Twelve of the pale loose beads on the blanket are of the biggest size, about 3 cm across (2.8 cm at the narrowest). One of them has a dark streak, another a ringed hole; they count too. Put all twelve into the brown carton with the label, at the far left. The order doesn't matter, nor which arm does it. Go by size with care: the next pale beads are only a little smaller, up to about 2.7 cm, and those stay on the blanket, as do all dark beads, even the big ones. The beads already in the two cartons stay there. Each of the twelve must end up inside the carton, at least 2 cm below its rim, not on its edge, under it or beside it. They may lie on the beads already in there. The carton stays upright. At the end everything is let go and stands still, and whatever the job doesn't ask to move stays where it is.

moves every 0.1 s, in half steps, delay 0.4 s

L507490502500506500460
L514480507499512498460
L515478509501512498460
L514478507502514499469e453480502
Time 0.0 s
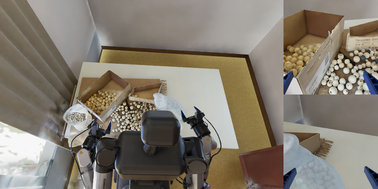C562 R590771366473529592596498529101e581755241 L434774345525528593597498474101e446737225

L514476507501514498481e447476502
L513482503499512498493
L506490500500506500500
L502496501
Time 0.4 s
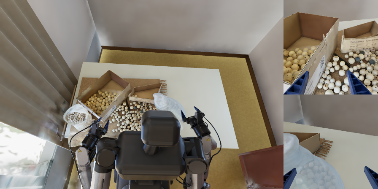C562 R590771366473529592596498529101e581755241 L437769347534526590594497466043e441736226

hold
hold
L509496504500506500500e491502504
L534492512499518498500e470508518
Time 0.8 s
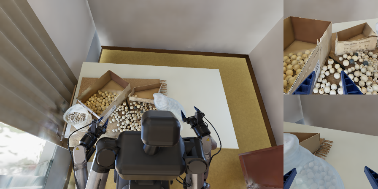C562 R590771366473529592596498529101e581755241 L439767347538526589592496461037e435734226

L565486518498534499500e446516537
L589484518496548501500e425522559
L599482513493560506500e410522582
L594484504489564513500e401516603
L572490498488564526500e401502619
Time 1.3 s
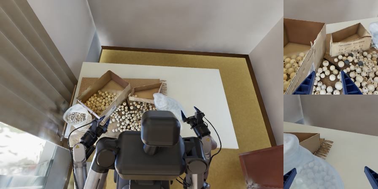C562 R590771366473529592596498529101e581755241 L446766349550527582586494450037e429735231

L545496492485560537500e408486630
L514498496485550545500e417468632
L483496505487538553500e432452626
L458490513490526556500e447440613
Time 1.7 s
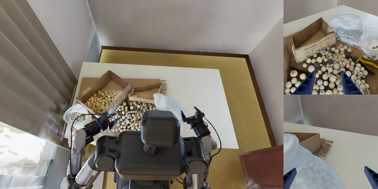C562 R590771366473529592596498529101e581755241 L464764349577539550557495418037e411736250

L446480523495516553500e461436595
L443476525500508546500e474440575
L450476523501502537500e485450552
L469484516502500522500e492468531
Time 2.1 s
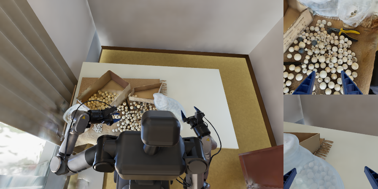C562 R590771366473529592596498529101e581755241 L462764348567571522532500405037e396729273

L489492507500500508500e497488513
hold
hold
hold
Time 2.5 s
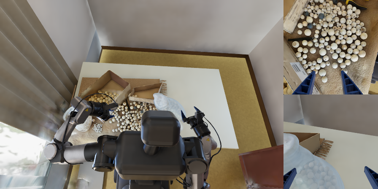C562 R590771366473529592596498529101e581755241 L452759352547586520528508404037e392720285

hold
L500504500e500502500
L502510501498498501500e501506504
L503520505494494500500e503508512
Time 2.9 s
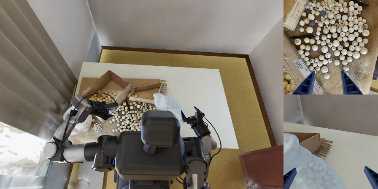C562 R590771366473529592596498529101e581755241 L452759353546587520528507404037e392719287

L506530507490492501500e505512517
L508540508488490503500e506516523
L513550509486488504500e510518528
L515558509485486504500e511518532
L516562506483486507500e512518538
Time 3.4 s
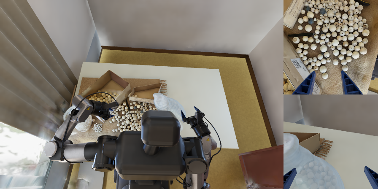C562 R590771366473529592596498529101e581755241 L452763353544588518532503405037e392720289

L518566504482486511500e515518542
L518572504483486515500e518518545
L515574500484488517500e520516546
L512576497486488518500e520512546
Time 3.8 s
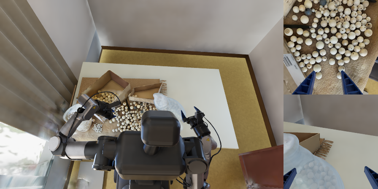C562 R590771366473529592596498529101e581755241 L454775355539591512542494410037e394723295

L507574496487488522500e523510548
L501572498490490525500e525508549
L496568499495494528500e525504549
L489562499497494528500e524502545
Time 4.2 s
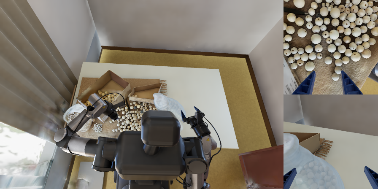C562 R590771366473529592596498529101e581755241 L456788355528596506552490415037e398726303

L484556502501494527500e524500543
L479548506503496528500e523496539
L475540509505498528500e525496539
L472534512507500525500e521494534
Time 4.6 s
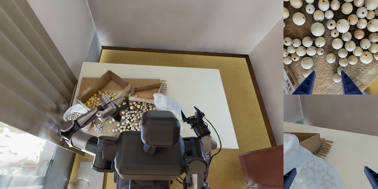C562 R590771366473529592596498529101e581755241 L455805355506600501561497421037e403727314

L470526512508500523500e518494528
L475520515509500520500e517494525
L481514513508502514500e514494521
L486510508505502511500e510496514
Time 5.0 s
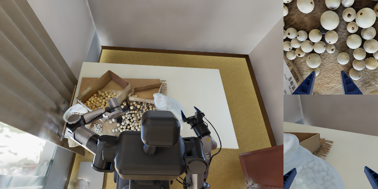C562 R590771366473529592596498529101e581755241 L449814357486599505563513423037e407727321

L491504506504500507500e506498509
Le503500503
hold
hold
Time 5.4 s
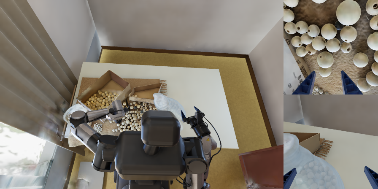C562 R590771366473529592596498529101e581755241 L444817359475596511561524424037e410725325

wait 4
L499508502
L499512502
L498514501499498498500
L498514501e507478517
L498514501e508474523
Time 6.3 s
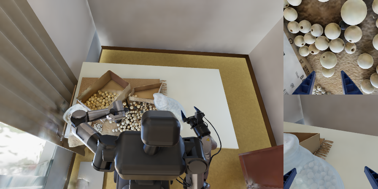C562 R590771366473529592596498529101e581755241 L444817360473596512560526425037e411725326

L495508503501500502500
L496508501
L500508500
L500508500498498501500e508484516
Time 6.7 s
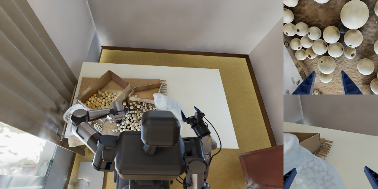C562 R590771366473529592596498529101e581755241 L443820360474596511561525425037e411724328

L500510500e511480518
L498506507
L499508502
L500508500
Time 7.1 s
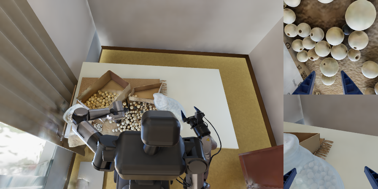C562 R590771366473529592596498529101e581755241 L443822360473596510563525426037e412723329

L500508500500498500500
L499510498e507488511
L499510498e507484513
L499506502
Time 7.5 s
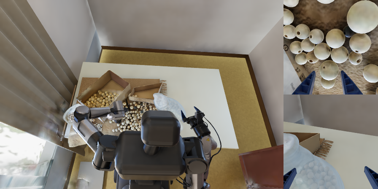C562 R590771366473529592596498529101e581755241 L443823361473596510562526426037e414721332

L501504502
hold
hold
hold
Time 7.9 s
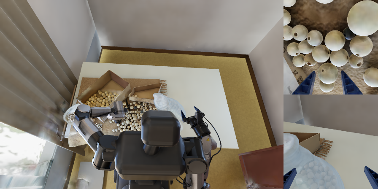C562 R590771366473529592596498529101e581755241 L442825361472596510563526427037e415720333

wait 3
L500500500500500500486
L500500500500500500486
L500500500500500500492
L500500500500500500495
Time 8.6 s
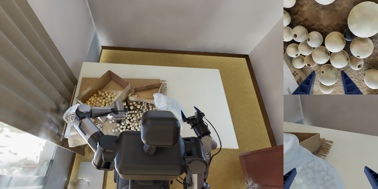C562 R590771366473529592596498529101e581755241 L442825361473596510563526427037e415720333

L500500500500500500495
L500500500500500500495
L501488498500500500505
L505476495
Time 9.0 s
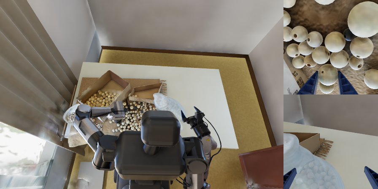C562 R590771366473529592596498529101e581755241 L442825361473596510563526427027e415720333

L505470497
L506472498
L502482499e500478506
L501492502e502484506
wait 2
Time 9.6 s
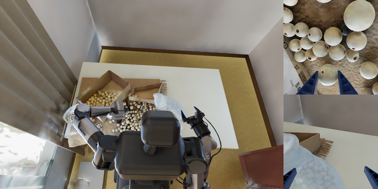C562 R590771366473529592596498529101e581755241 L443821360473596510563525427027e414717333

hold
L502498499501496498500e495500497
L509490502502490493500e489498490
L516478504503484487500e481498484
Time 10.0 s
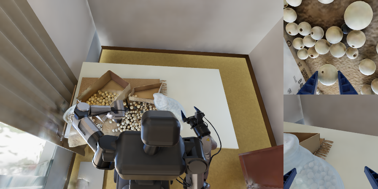C562 R590771366473529592596498529101e581755241 L444820360473596510563526427027e414715334

L519464509504476482500e473496476
L519450516505470478500e467494469
L516438523506468476500e464490464
L510426528510466477500e463486460
L502416531512466476500e462482456
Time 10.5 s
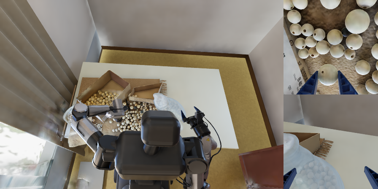C562 R590771366473529592596498529101e581755241 L446815361480597509573521435027e411715331

L494408531513468478500e463478454
L483404531514470482500e465474455
L480404528514474484500e470472458
L479410524513478486500e475470461
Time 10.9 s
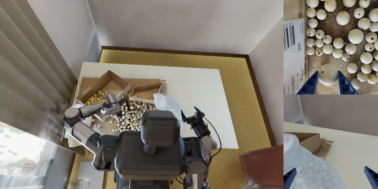C562 R590771366473529592596498529101e581755241 L449800366495599512589510455027e404712323

L480418518512482491500e481472466
L483430513511486493500e484476471
L487448507509490496500e488482478
L490470503506494498500e494488485
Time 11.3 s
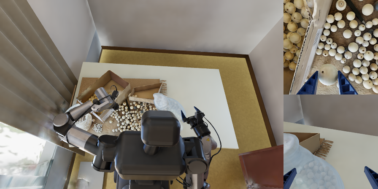C562 R590771366473529592596498529101e581755241 L446781372504598521596502473027e397706315

L496488499e497494495
L498498499
hold
hold
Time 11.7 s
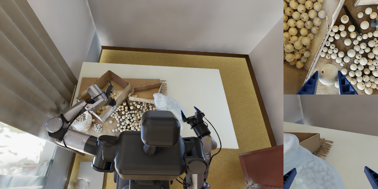C562 R590771366473529592596498529101e581755241 L444770374506596528598500480027e395703310

hold
L498500507e501504502
L495504528503500497500e503514505
L492512556509502496500e507530511
L487522578513504494500e510544516
L480532590514504496500e518554520
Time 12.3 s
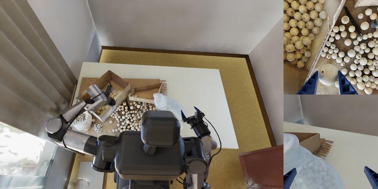C562 R590771366473529592596498529101e581755241 L443770374506596528598500480027e395703310

L469546593514502498500e522562521
L459560589513502501500e526566520
L452578577509502504500e532570519
L450592561506504507500e538570517
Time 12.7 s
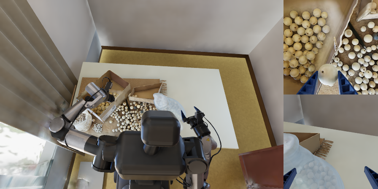C562 R590771366473529592596498529101e581755241 L440774389509593535597500477027e397711313

L451602540500504508500e539566515
L454606522496504509500e540560512
L462602506494504510500e537552509
L471590493494504510500e532544504
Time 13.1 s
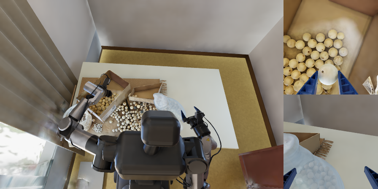C562 R590771366473529592596498529101e581755241 L431789406507590543596505473027e403724317

L479570491494504508500e525532502
L488544493e517518502
L498516499e506506500
hold
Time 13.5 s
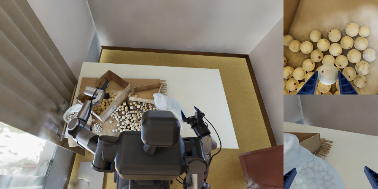C562 R590771366473529592596498529101e581755241 L422809409501592540594512468027e410734319

hold
hold
hold
L500494500500500500514
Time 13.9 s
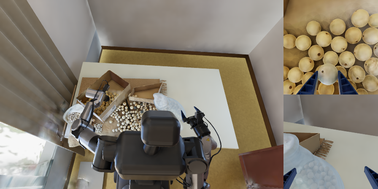C562 R590771366473529592596498529101e581755241 L421815408501592538594513467027e413738319

L499486498500500500510
L498488499500500500505
L498496501
hold
hold
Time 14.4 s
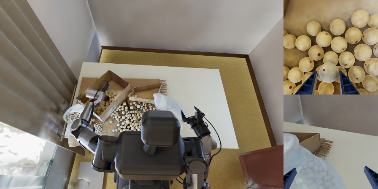C562 R590771366473529592596498529101e581755241 L421813408500592538594513467038e413737319

hold
hold
L505488503500504500500e496494501
L517458510504516501500e488482501
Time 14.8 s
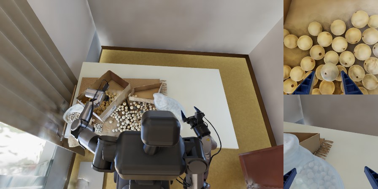C562 R590771366473529592596498529101e581755241 L421813408500592538594513468037e412736319

L531418517509532504500e475464500
L546390511510544508500e465448499
L561374496511554511500e460436496
L570374473510564514500e459428492
L571388446505568517500e462422487
L564406423501566520500e464422483
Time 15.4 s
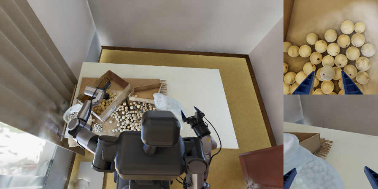C562 R590771366473529592596498529101e581755241 L427799409507591541585517450037e408730319

L553426412499560519500e470428481
L539448411495552520500e478438479
L526468425494540516500e486452485
L514484453496524509500e491470488
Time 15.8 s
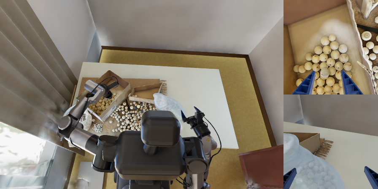C562 R590771366473529592596498529101e581755241 L442775399516590539549527417037e400716317

L503496481499508504500e496488493
L498500494
hold
hold
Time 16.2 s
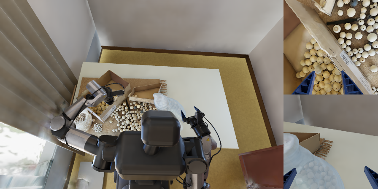C562 R590771366473529592596498529101e581755241 L448767384517593531520528406037e397706314

hold
hold
L504512499498500501500e503506503
L515546494492502500500e510520516
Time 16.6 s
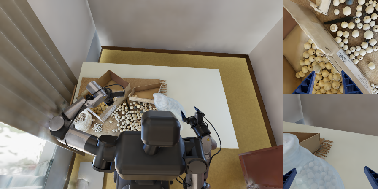C562 R590771366473529592596498529101e581755241 L448767384517594531520528406037e397706314

L529588486484504500500e523538531
L543622474476506504500e535552545
L552642461474510511500e547560554
L553646449475516515500e556558554
L547636444477520516500e558552549
L536614447482520519500e557542543
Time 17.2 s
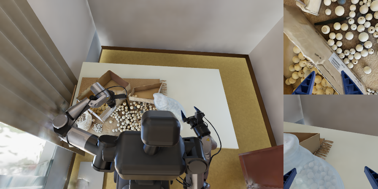C562 R590771366473529592596498529101e581755241 L453784381516596521517518403037e401712319

L522584459488518518500e548530535
L512550476492514510500e530516521
L504520493497506505500e513506509
hold
